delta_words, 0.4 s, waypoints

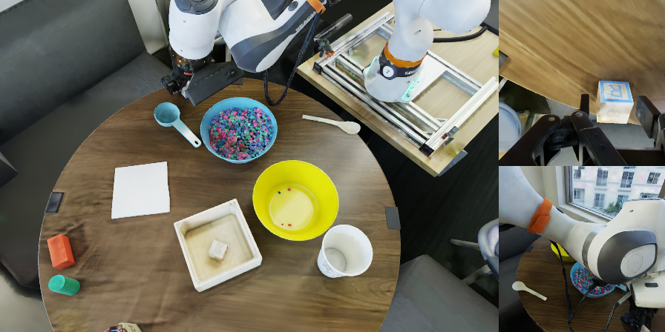R -154 652 573, -22 94 26, -77 0 -63, 50. Camera 677, 1 89 46, 100 -1 0

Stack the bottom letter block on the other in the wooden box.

R up 1 near 1 tipaway 0 open 1
